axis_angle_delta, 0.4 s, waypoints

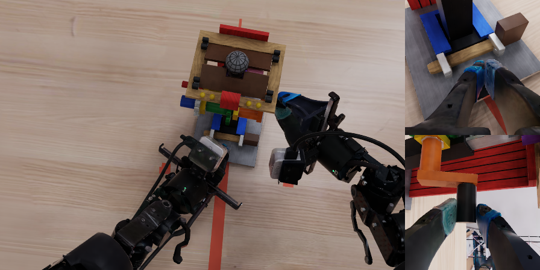R 373 -83 151, 70 66 -27, 38 -3 92, 17. L 333 -5 19, 77 -48 -43, -53 -85 0, 0. Camera 45 9 909, 33 3 -94, 9 -100 0

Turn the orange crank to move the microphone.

right position: -2.4 0.4 0.2; rotation: 0.64 0.61 0.47 0.7; gripper: 0.0
left position: -0.3 0.1 -0.3; rotation: 0.48 0.88 0.02 1.8
